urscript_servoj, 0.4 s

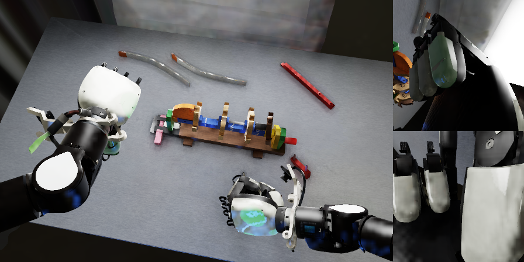R joints -51 -63 50 -63 34 -94, 334 -79 35, 34 7 -94, 23 -97 1, 30, tips 39 102 69, 42 49 77, 24 77 -1, 40 74 -13, 55 71 -26. L joints 13 -34 26 84 51 -8, 402 215 189, 17 -4 -98, 98 -11 17, 89, tips 14 -131 84, 17 -18 93, 15 -74 14, 32 -73 3, 49 -72 -7. Camera 152 16 750, 40 6 -92, 14 -99 0
servoj([-0.8836, -1.0926, 0.8810, -1.1035, 0.5895, -1.6397]) # right
rq_move(175) # right
set_thumb([0.039, 0.102, 0.069]) # right
set_index([0.042, 0.049, 0.077]) # right
set_middle([0.024, 0.077, -0.001]) # right
set_ring([0.040, 0.074, -0.013]) # right
set_little([0.055, 0.071, -0.026]) # right
servoj([0.2222, -0.5960, 0.4533, 1.4616, 0.8850, -0.1334]) # left
rq_move(14) # left
set_thumb([0.014, -0.131, 0.084]) # left
set_index([0.017, -0.018, 0.093]) # left
set_middle([0.015, -0.074, 0.014]) # left
set_ring([0.032, -0.073, 0.003]) # left
set_little([0.049, -0.072, -0.007]) # left

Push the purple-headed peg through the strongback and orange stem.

servoj([-0.8977, -1.1098, 0.8990, -1.0908, 0.5975, -1.6554]) # right
rq_move(161) # right
set_thumb([0.039, 0.101, 0.069]) # right
rq_move(0) # left
set_thumb([0.014, -0.130, 0.084]) # left
set_index([0.018, -0.019, 0.093]) # left
